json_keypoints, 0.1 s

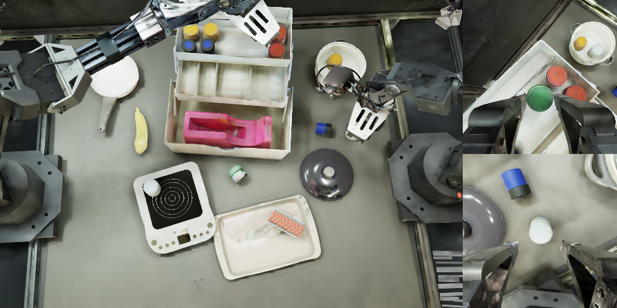R 119 -305 70, 1 0 -100, 81 -58 0, 49. L 300 -78 203, 30 -38 -87, -79 -62 0, 32. Camera -185 -2 943, 27 -1 -96, -4 -100 0
{"right": {"points": [117.8, -305.0, 189.8, 90.5, -284.5, 69.7, 146.6, -324.9, 69.9]}, "left": {"points": [264.3, -31.5, 307.8, 279.9, -93.7, 203.0, 321.0, -61.6, 203.1]}}

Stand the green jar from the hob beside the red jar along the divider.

{"right": {"points": [117.7, -305.0, 189.9, 90.0, -284.1, 69.8, 147.1, -325.2, 70.1]}, "left": {"points": [264.3, -30.1, 314.7, 285.3, -91.4, 211.7, 316.9, -66.7, 211.3]}}
